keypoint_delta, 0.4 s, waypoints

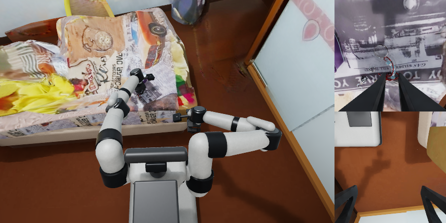R 142 1053 454, 0 100 -4, -1 4 100, 89. L -166 1127 717, 11 99 -6, 48 -11 -87, 18. Camera 1171, 0 89 46, 100 0 0

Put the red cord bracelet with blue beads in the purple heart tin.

R500500500500500496500500504 L502503499504498494500500501
